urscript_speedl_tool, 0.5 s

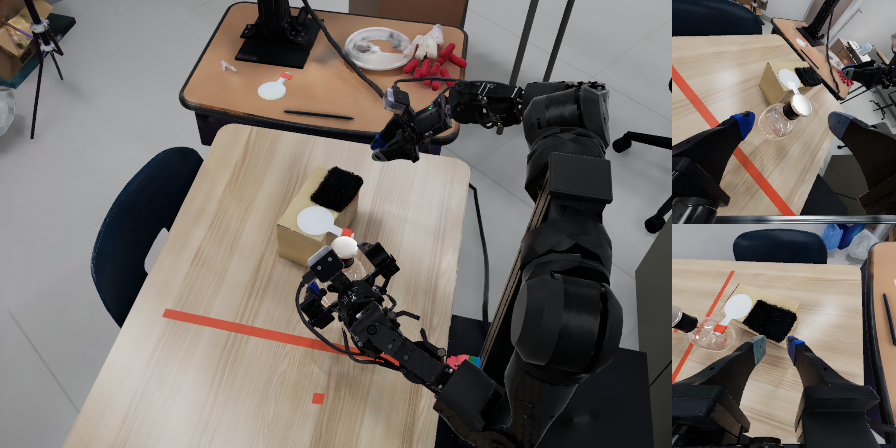R 76 901 905, -82 57 -8, -1 12 99, 24. L 4 890 626, -28 42 86, 77 -44 46, 92. Camera 1076, 0 78 63, 100 0 0

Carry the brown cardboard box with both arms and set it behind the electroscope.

speedl(in_tool([-0.059, 0.096, 0.039, -0.15, -0.20, 0.31]), a=5) # right
rq_move(190) # right
speedl(in_tool([0.003, 0.018, 0.136, -0.33, -0.16, -0.25]), a=5) # left
rq_move(0) # left
